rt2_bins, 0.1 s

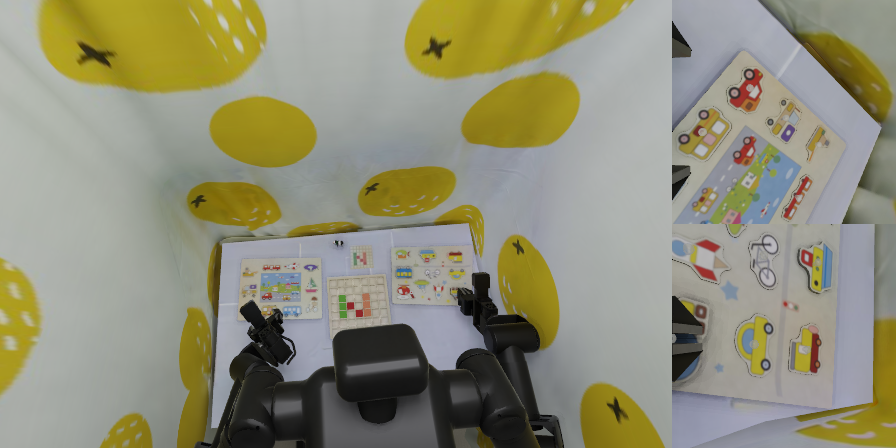R 296 -388 40, 59 0 -81, 1 -100 1, 7. L 239 306 91, 47 33 -82, 58 -82 0, 79. Camera 51 57 1249, 41 -1 -91, -7 -100 -2

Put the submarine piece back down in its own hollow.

0 128 128 127 128 128 128 251 128 128 128 128 128 128 63
